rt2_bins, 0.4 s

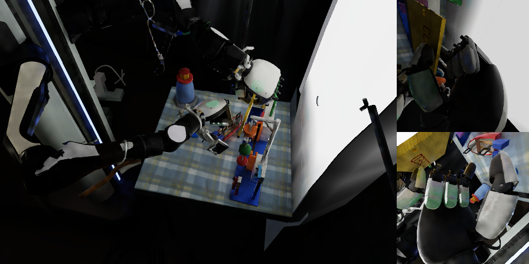R 456 -45 129, -3 31 -95, -33 -90 -28, 32, tips 49 106 69, 59 56 80, 27 85 -4, 45 78 -12, 57 81 -32. L 547 20 221, -4 -25 -97, 100 -8 -2, 6, tips 38 -89 70, 39 -60 75, 18 -76 6, 34 -76 -8, 48 -75 -21. Camera 505 -573 815, -13 59 -79, 98 21 0

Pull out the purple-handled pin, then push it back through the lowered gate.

0 140 153 121 115 83 138 149 128 128 128 128 127 128 128 128 128 128 128 128 128 128 128 151 119 126 128 128 129 255 128 128 128 128 128 128 128 128 128 128 128 128 128 128 128
